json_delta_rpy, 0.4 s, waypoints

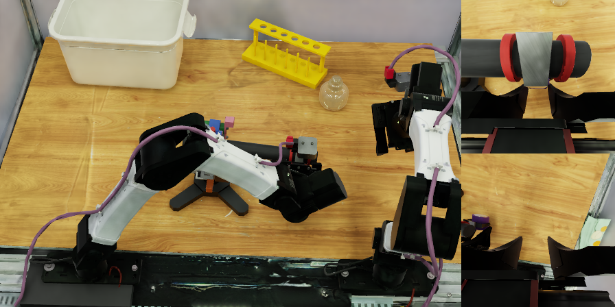R 239 -325 158, 56 9 -82, 17 -99 1, 55. L 208 -124 47, 87 -9 -48, -10 -99 1, 43. Camera -668 0 1199, 64 2 -77, 3 -100 0

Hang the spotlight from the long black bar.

{"right": {"position": {"x": 0.0, "y": 0.0, "z": -0.1}}, "left": {"position": {"x": -0.4, "y": -0.4, "z": 0.6}, "rotation": {"roll": -0.3, "pitch": -0.1, "yaw": 0.2}, "grip": 0.77}}
